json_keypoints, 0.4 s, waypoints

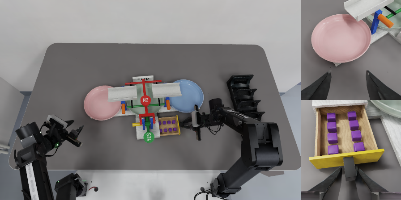R 293 -167 28, 3 77 -64, 100 -3 0, 18. L 240 303 172, 67 -37 -65, -49 -87 -1, 44. Camera 16 7 896, 43 -1 -90, 1 -100 1
{"right": {"points": [289.8, -259.4, 104.6, 273.6, -166.8, 27.5, 312.0, -168.0, 27.6]}, "left": {"points": [159.9, 347.4, 249.3, 224.7, 275.3, 171.6, 255.8, 331.2, 172.1]}}

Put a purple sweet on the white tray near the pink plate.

{"right": {"points": [289.5, -264.8, 111.2, 269.2, -171.5, 35.0, 315.3, -172.8, 35.0]}, "left": {"points": [159.8, 347.5, 249.2, 224.6, 275.3, 171.5, 255.9, 331.4, 172.1]}}
